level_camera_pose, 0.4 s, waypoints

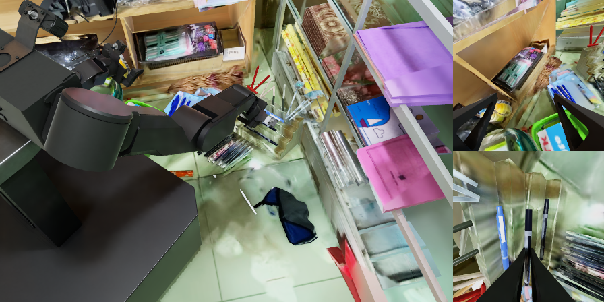R 123 1062 892, 39 88 26, -57 45 -69, 9. L -328 890 1013, 54 39 75, 69 30 -66, 99. Camera 1181, 0 81 58, 100 0 0
R531766473539588526443545431009 L418722503554539575569530434099

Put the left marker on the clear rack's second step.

R531769473542586530446550433004
